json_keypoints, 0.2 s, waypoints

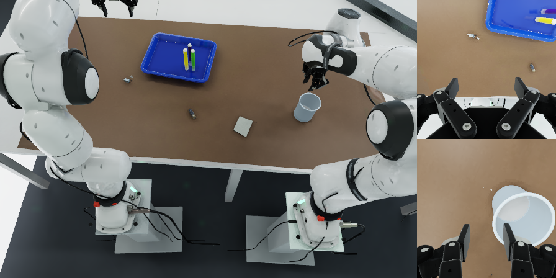R 447 -352 144, -2 2 -100, -90 -43 1, 42. L 519 389 374, -13 -2 -99, 3 -100 1, 88. Camera -293 27 1073, 44 2 -90, 6 -100 1
{"right": {"points": [449.4, -354.5, 264.3, 474.7, -338.9, 144.1, 419.0, -365.2, 144.7]}, "left": {"points": [534.0, 390.8, 493.4, 520.5, 335.2, 375.0, 517.3, 442.6, 373.7]}}

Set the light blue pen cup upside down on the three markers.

{"right": {"points": [442.3, -360.2, 262.3, 470.4, -346.2, 142.4, 415.1, -373.3, 142.1]}}
